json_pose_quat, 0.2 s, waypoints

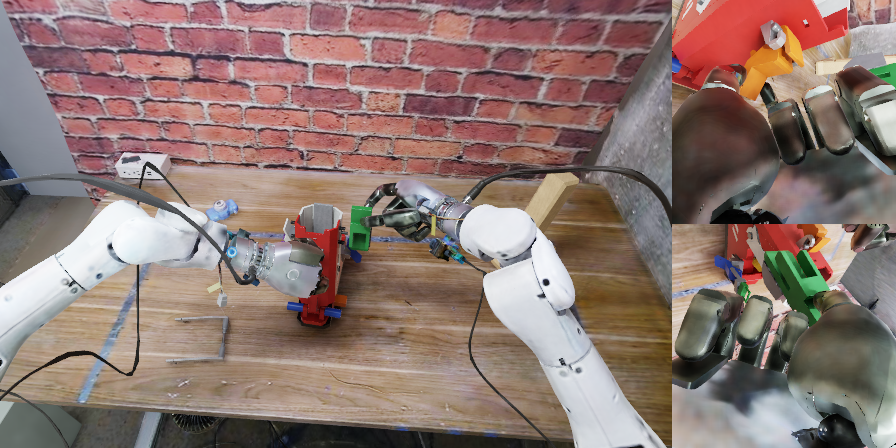R 572 -38 318, 6 86 -51, -95 21 24, 12, tips 3 -150 241, 3 -170 243, 12 -136 156, 36 -137 150, 50 -146 133. L 535 61 186, 70 -14 -70, -14 -99 6, 19, tips -39 156 226, -39 187 225, -16 150 130, 6 152 125, 21 163 111. Camera 35 -25 880, 68 4 -74, 7 -100 0
{"right": {"position": [0.572, -0.038, 0.318], "rotation": [0.313, -0.495, 0.713, 0.386], "gripper": 0.012, "thumb": [0.003, -0.150, 0.241], "index": [0.003, -0.170, 0.243], "middle": [0.012, -0.136, 0.156], "ring": [0.036, -0.137, 0.150], "little": [0.050, -0.146, 0.133]}, "left": {"position": [0.535, 0.061, 0.186], "rotation": [0.054, 0.922, -0.051, 0.381], "gripper": 0.019, "thumb": [-0.039, 0.156, 0.226], "index": [-0.039, 0.187, 0.225], "middle": [-0.016, 0.150, 0.130], "ring": [0.006, 0.152, 0.125], "little": [0.021, 0.163, 0.111]}}

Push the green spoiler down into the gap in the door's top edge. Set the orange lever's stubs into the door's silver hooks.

{"right": {"gripper": 0.000, "thumb": [0.003, -0.149, 0.242]}, "left": {"position": [0.535, 0.062, 0.183], "rotation": [0.052, 0.914, -0.048, 0.400], "gripper": 0.000}}
